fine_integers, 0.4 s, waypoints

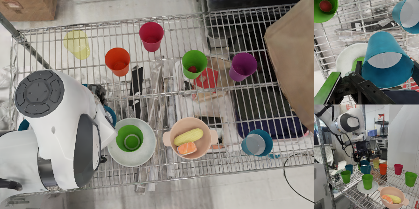R 688 123 147, 9 -7 -99, 98 -18 10, 75. Camera 531 -2 855, 25 -2 -97, -8 -100 0
68773,12309,14657,23292,19433,403,7511

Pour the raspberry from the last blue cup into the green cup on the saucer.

67387,11010,15248,24098,19656,5380,3456
